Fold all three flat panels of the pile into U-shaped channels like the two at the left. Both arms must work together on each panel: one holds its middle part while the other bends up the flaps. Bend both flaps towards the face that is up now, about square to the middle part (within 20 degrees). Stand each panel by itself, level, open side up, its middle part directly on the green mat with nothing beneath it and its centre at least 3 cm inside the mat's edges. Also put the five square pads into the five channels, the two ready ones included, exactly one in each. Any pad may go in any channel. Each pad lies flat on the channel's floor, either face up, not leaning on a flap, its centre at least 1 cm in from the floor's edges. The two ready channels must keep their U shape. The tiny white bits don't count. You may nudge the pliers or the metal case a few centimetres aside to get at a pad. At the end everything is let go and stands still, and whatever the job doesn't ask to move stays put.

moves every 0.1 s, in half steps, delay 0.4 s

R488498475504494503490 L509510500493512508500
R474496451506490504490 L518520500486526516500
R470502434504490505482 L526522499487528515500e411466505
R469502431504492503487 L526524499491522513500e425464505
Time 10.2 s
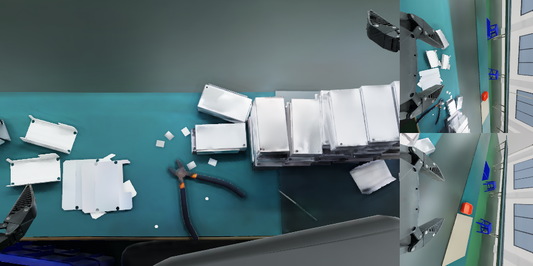C577 R581654344470558576593500536108e596645222 L425657274517560578598496482109e445617147

R469504431504494503492 L525528497488520512500
R480504454 L517518498492512506500
R480506454499496503490e509482445 L517516498493512508500
R471498445504492503490e509472427 L520522499492518511500
R469504433503492501492 L527524500490522512500
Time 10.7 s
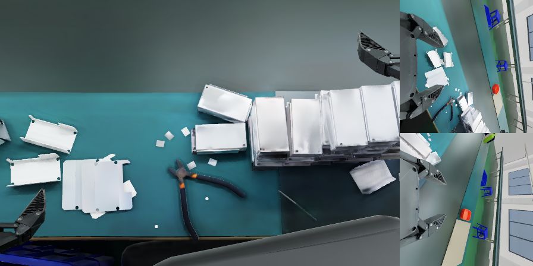C577 R574652332463553576590501544090e594644208 L430662274522569569593505464109e430611149

R480508454 L515518499493512508500
R478506455501494502490 L516516501493512508500
R467500445504492505490e513450422 L520522499492518511500
R462508432502492504493e519432411 L523522502492520511500e436482547
R481512451 L515516499492512506500e456486533
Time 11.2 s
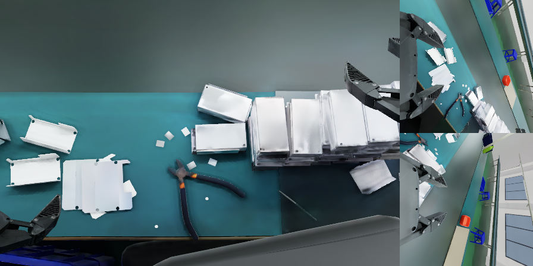C577 R567652319457550576588502548080e593639190 L434667274525576560587510451109e418609154

R475512454498496501500 L513518498493514508500
R465504446504494503500e519432438 L518522500492518511500
R459510433503492505500e528414433 L520526499490520512500
R473516449498492501500 L514516502493512508500
R473518453496494502500 L513518500493512508500
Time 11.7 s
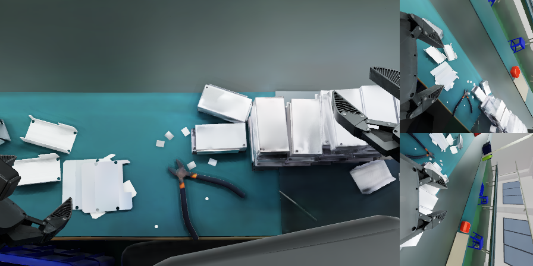C577 R559652307452546575585502553071e594628175 L438672273526582551579512440109e406606163

R463508447502494504500e527432469 L519522502492518511500
R455512435503492505500e536418469 L519526502490520512500
R469518450499492503500 L512516501495512507500
R469518455498494501500 L512516501495512509500
R460512450501494502500e522454491 L515526499490518512500e467484578
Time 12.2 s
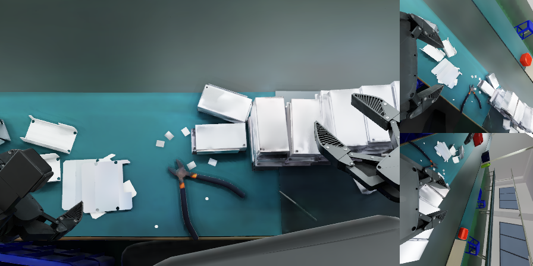C577 R551652296447542574581501558071e597614164 L443677273525588541568514428109e397605175

R452516439501492506500e526452494 L517528503490522512500e468482594
R467516454499492503500 L505516506495512509500
R466518458499494503500 L508516503495512509500
R458516454504494503500 L513524500492518511500
R451522444502492504500 L512526503491520513500
